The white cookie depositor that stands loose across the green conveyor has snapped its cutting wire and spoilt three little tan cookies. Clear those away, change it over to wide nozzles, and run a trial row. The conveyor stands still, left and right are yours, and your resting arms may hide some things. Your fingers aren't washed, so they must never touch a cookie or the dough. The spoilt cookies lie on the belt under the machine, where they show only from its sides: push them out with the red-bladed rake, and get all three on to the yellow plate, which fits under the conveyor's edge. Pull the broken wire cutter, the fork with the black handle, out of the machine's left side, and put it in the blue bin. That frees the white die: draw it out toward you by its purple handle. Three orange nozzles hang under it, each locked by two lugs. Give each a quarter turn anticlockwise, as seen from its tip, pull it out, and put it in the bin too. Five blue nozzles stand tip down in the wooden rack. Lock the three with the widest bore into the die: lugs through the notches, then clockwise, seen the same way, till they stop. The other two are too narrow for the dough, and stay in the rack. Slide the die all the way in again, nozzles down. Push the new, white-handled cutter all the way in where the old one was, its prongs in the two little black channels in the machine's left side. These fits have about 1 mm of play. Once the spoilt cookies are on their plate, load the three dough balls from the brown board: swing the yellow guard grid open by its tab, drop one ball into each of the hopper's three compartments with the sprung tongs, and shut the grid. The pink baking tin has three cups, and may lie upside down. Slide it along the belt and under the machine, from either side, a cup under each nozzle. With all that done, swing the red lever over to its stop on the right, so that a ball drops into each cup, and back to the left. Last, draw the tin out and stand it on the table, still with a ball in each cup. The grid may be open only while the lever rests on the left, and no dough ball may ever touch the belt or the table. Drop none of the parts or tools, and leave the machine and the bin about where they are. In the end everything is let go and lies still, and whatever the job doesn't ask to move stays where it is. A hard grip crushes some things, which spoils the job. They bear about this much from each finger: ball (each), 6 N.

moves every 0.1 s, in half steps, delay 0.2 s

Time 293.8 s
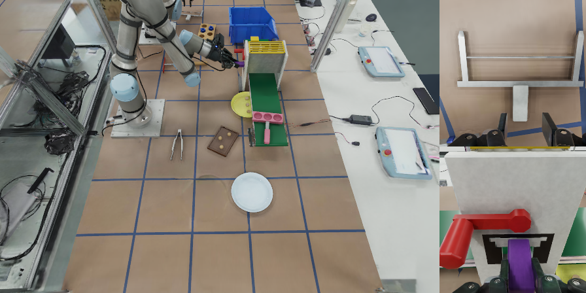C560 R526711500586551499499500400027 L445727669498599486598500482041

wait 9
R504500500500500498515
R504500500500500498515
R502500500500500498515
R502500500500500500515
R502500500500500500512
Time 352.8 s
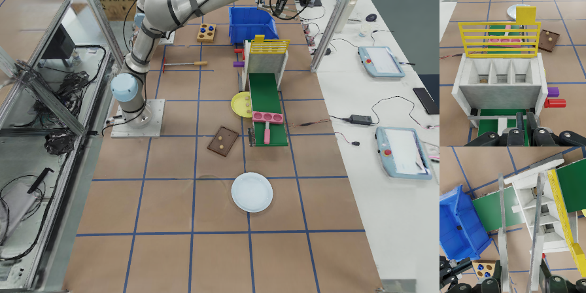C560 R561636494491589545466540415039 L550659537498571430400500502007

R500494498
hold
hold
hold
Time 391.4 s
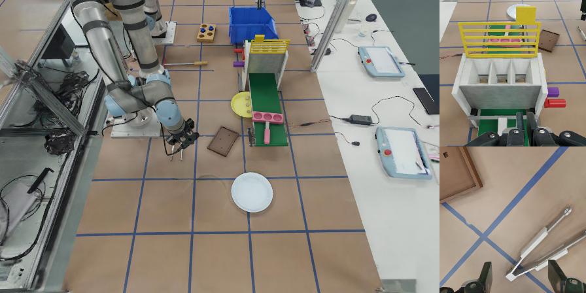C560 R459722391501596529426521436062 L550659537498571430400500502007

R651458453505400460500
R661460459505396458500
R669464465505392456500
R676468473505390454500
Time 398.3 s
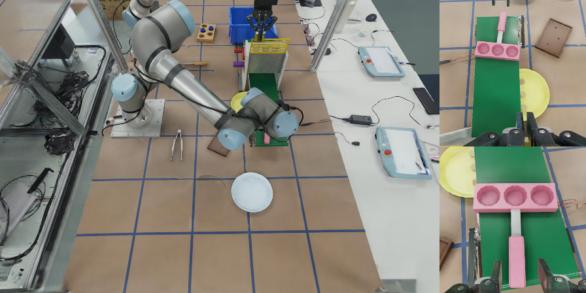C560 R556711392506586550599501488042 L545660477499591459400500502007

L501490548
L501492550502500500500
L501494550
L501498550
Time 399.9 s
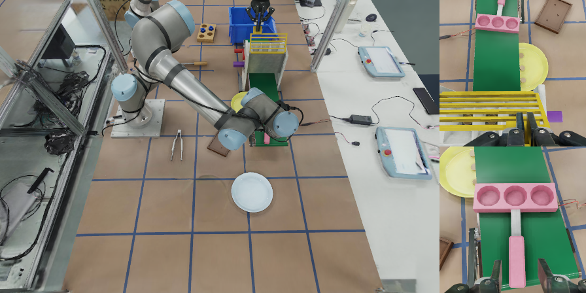C560 R556711392506586550599501488042 L546663499499592461400499502007

L501528536
L501530534
L501532532
L500524524
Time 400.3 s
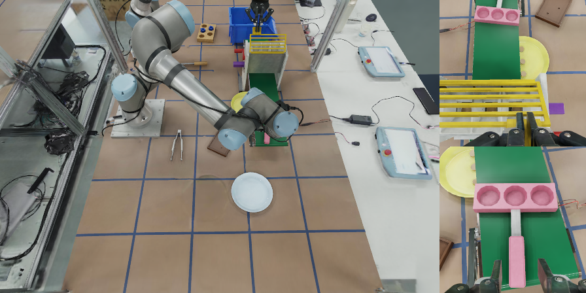C560 R556711392506586550599501488042 L546667503499592462400500502007

L500524522502500500500
L500522518
L500520516
L500520516
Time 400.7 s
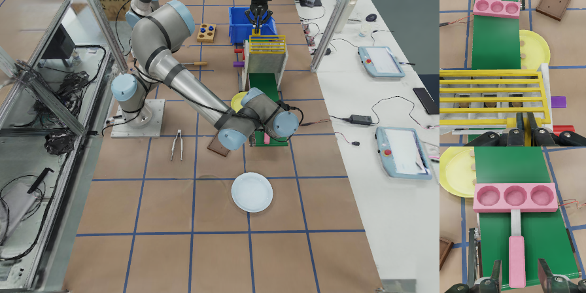C560 R556711392506586550599501488042 L546671506499593462400500502007

L500520514
L500518514
L500516512
L500516510
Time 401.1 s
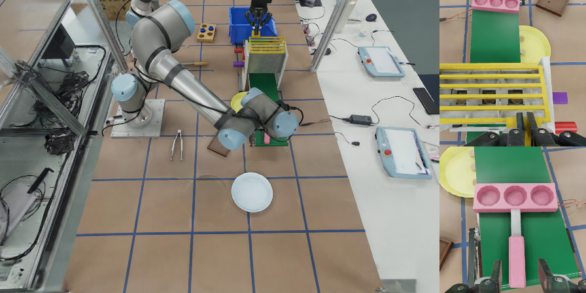C560 R556711392506586550599501488042 L546674507499593463400499502007

L500514508
L500512508502500498500
L500512508
L500510508
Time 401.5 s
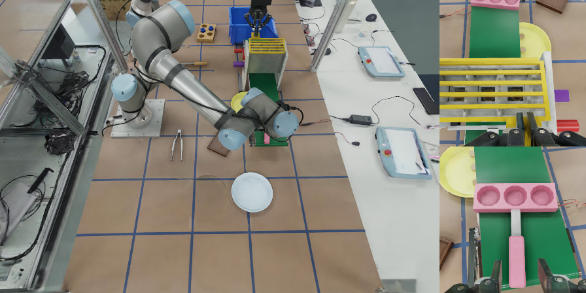C560 R556711392506586550599501488042 L546676508499593463400499502007

L500508506
L500506504
L500506504
L500504504
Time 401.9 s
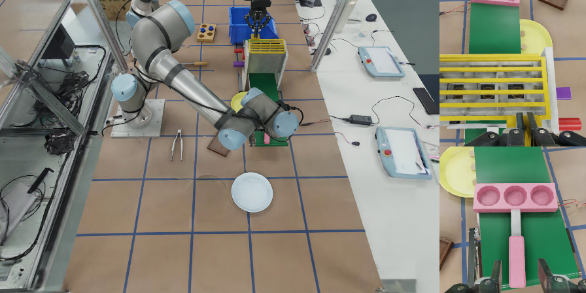C560 R556711392506586550599501488042 L546678509499593464400500502007

L500504504
L500504504
L500504504
L500504504
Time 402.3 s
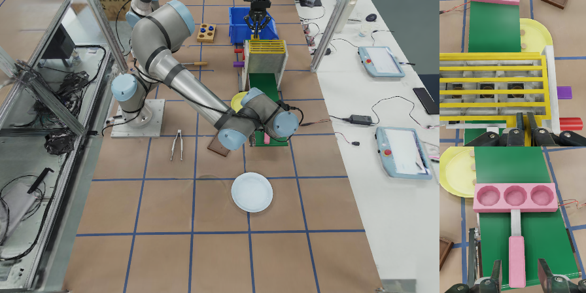C560 R556711392506586550599501488042 L546679509499593464400500502007

L500504504
L500504504
L500506504
L500506504
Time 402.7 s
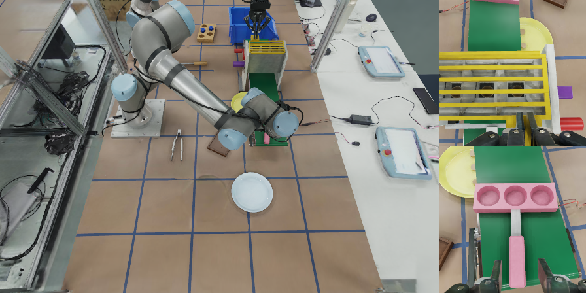C560 R556711392506586550599501488042 L546680509499593464400500502007

L500506504
L502504504
hold
hold
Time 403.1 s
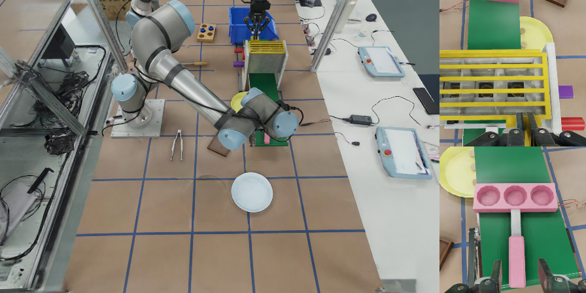C560 R556711392506586550599501488042 L546681509499593464400500502007

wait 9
L500472508
L500424528
L501400538
L501410534
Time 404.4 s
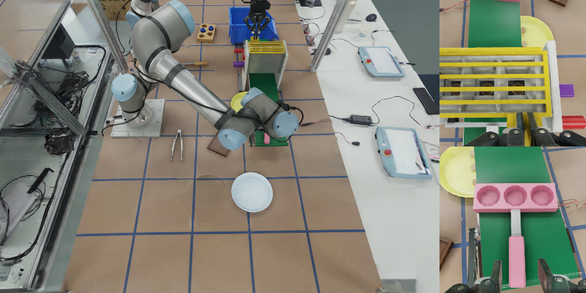C560 R556711392506586550599501488042 L546681510499593464400500502007

L500436524
L500462514
L500480508
L500492502
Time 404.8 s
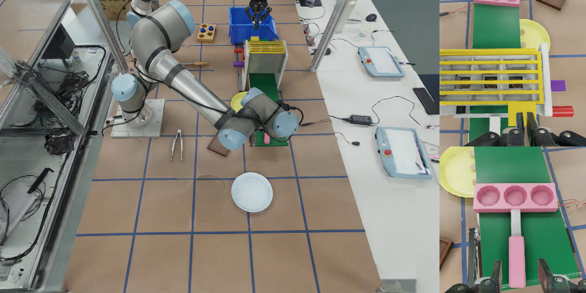C560 R556711392506586550599501488042 L546671514499593464400500502007

hold
L500504498
L500506498
L500506498
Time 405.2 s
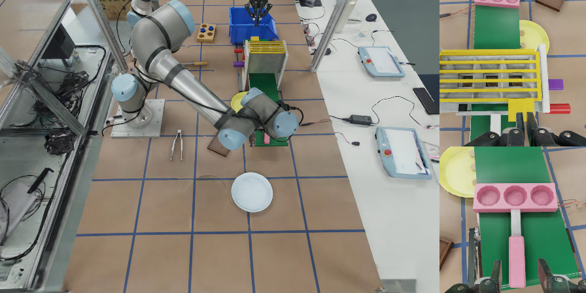C560 R556711392506586550599501488042 L546668515499593464400500502007

L500506498
L500506498
L500506498
L498504498
hold
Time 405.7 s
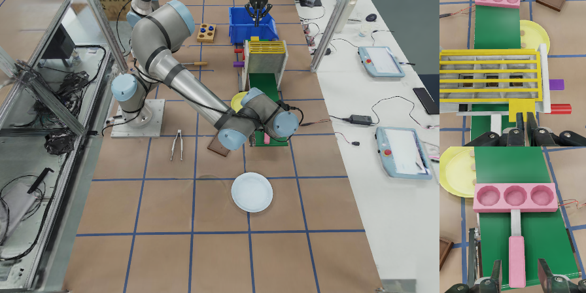C560 R556711392506586550599501488042 L546668515500593464400500502007

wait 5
R504534520
R509598558500502500500
R509630578
R507616570
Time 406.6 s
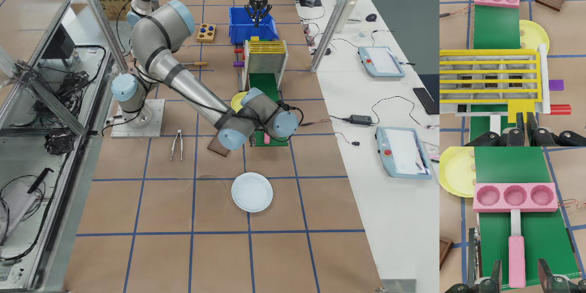C560 R556712392506586550599500488042 L546669515499593464400500502007

R503582552
R501548530
R500524516
R500512508
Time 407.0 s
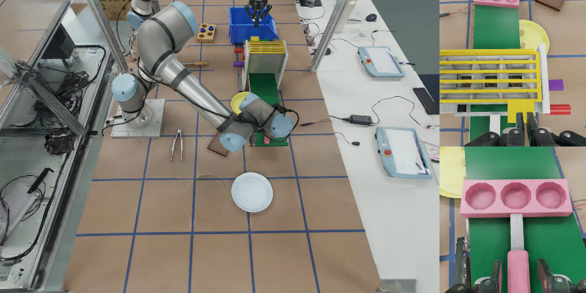C560 R557725400506587550599500487042 L546669515499593464400500502007

R500508506
R500504504
hold
hold
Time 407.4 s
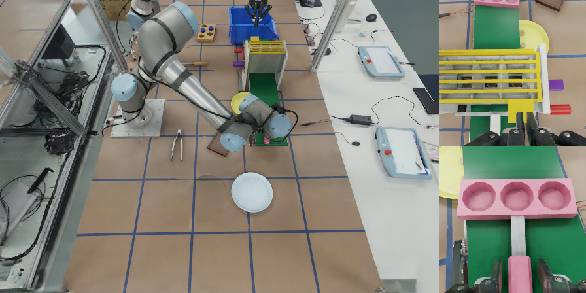C560 R557727401506586550599500487042 L546669515499593464400500502007

hold
hold
R500498498500500498460
R500498498500500498460
R500498498500500500460
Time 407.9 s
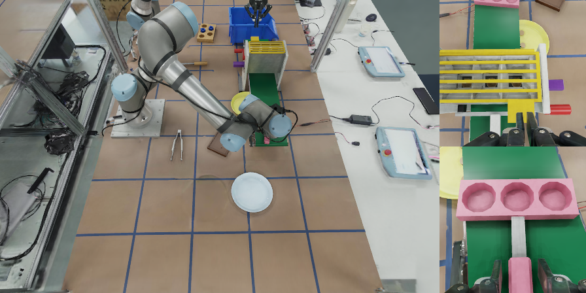C560 R557727402506586550599501487042 L546669515499593464400500502007

hold
R500498498500500500470
R500498498500500500475
R500490498498500500475
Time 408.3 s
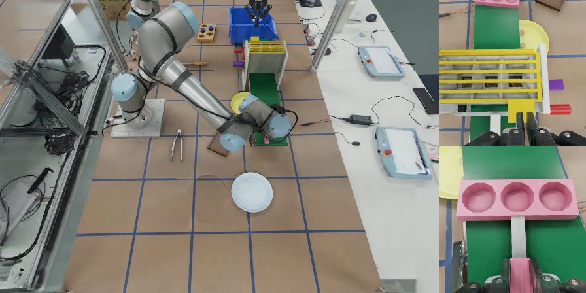C560 R557727402506586550599500487025 L546669515499593464400500502007

R500482498498500500475
R500474500
R500470500
R500468502
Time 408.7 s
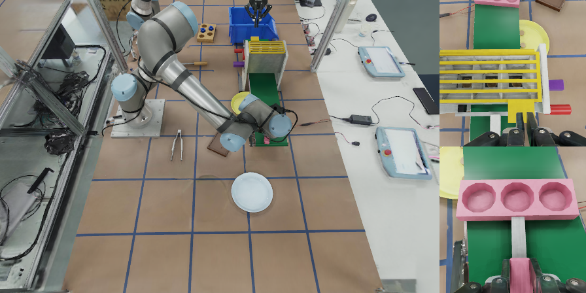C560 R557727401506587550599500487025 L546669515499593464400500502007

R500468502
R500476502
R500482502
R500490502
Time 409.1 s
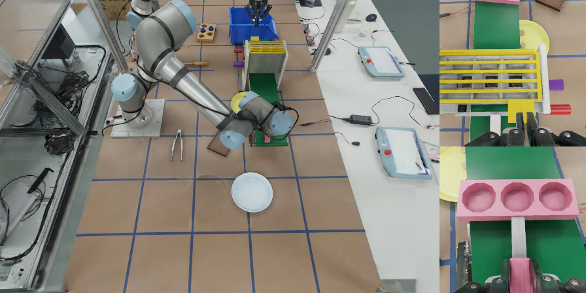C560 R557723401506587549599500487025 L546669515499593464400500502007

R500494502
hold
hold
hold
